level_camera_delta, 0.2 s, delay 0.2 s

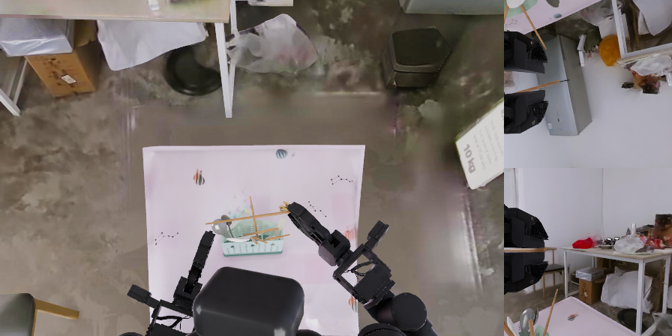R 91 998 374, -67 9 74, 7 100 -6, 5. L -119 1014 310, 32 -3 95, 15 -99 -8, 25. Camera 1359, -1 90 44, 100 1 0

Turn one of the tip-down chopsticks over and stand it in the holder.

R502508492496507509495 L502491501498498491501
